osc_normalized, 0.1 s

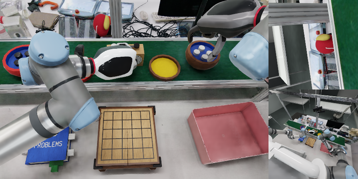R 625 -317 190, -10 24 -97, 91 41 0, 89, tips -30 79 209, -26 183 209, -24 122 123, -45 121 109, -64 116 91. L 688 -29 67, 57 -2 -82, 3 -100 4, 74, tips 37 85 203, 32 174 203, 26 121 120, 47 120 105, 66 113 87. Camera 194 -24 623, 52 -8 -85, -7 -100 5

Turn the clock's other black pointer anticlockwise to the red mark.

[0.000, 0.000, 0.000, 0.000, 0.000, 0.000, -1.00, 0.000, 0.000, 0.000, 0.000, 0.000, 0.000, 0.000, 0.000, 0.000, 0.000, 0.000, 0.000, 0.000, 0.000, 0.000, 0.001, 0.013, -0.009, 0.000, 0.000, 0.000, -0.47, 0.000, 0.000, 0.000, 0.000, 0.000, 0.000, 0.000, 0.000, 0.000, 0.000, 0.000, 0.000, 0.000, 0.000, 0.000]
